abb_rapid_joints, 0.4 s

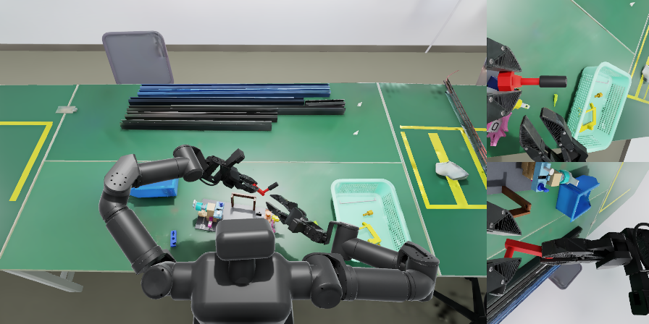R joints 33 -85 9 -136 -17 -9 -17, 372 -117 262, 67 71 -19, 67 -48 56, 30. L joints 67 141 60 -108 98 23 -20, 424 -46 272, 0 -76 -65, -95 -21 24, 26. Camera -161 -12 1384, 54 1 -84, 1 -100 -1
T_ROB_R: MoveAbsJ [33.4,-85.4,9.4,-136.1,-16.7,-9.2,-16.6], vmax, fine, tool0;
T_ROB_R: g_MoveTo 30.1;
T_ROB_L: MoveAbsJ [66.6,141.1,59.6,-107.8,98.0,23.5,-20.3], vmax, fine, tool0;
T_ROB_L: g_MoveTo 25.7;

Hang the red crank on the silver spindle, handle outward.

T_ROB_R: MoveAbsJ [28.9,-104.1,6.7,-139.7,-31.2,-4.6,-14.8], vmax, fine, tool0;
T_ROB_R: g_MoveTo 31.3;
T_ROB_L: MoveAbsJ [63.9,139.8,57.9,-116.5,87.2,21.8,-11.1], vmax, fine, tool0;
T_ROB_L: g_MoveTo 0.0;
